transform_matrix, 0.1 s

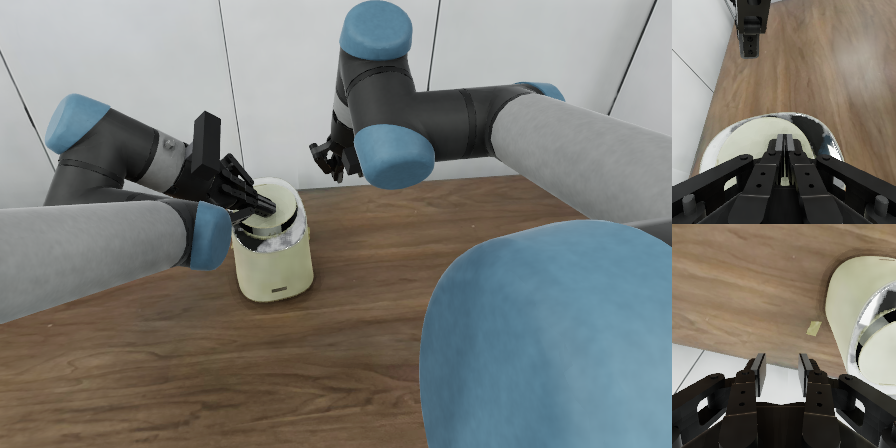R 525 -88 213, 37 3 -93, -23 97 -6, 30. L 487 50 181, 16 -73 -67, -97 1 -24, 1. Camera -116 11 707, 72 -9 -69, -12 -99 1
right matrix: -0.899 -0.227 0.374 0.525 -0.233 0.972 0.029 -0.088 -0.371 -0.061 -0.927 0.213; gripper: 0.030
left matrix: -0.183 -0.971 0.155 0.487 -0.683 0.012 -0.730 0.050 0.707 -0.240 -0.666 0.181; gripper: 0.001

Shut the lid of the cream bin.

right matrix: -0.899 -0.227 0.376 0.525 -0.233 0.972 0.029 -0.088 -0.372 -0.062 -0.926 0.213; gripper: 0.029
left matrix: -0.177 -0.972 0.152 0.485 -0.687 0.012 -0.726 0.052 0.705 -0.233 -0.670 0.164; gripper: 0.000
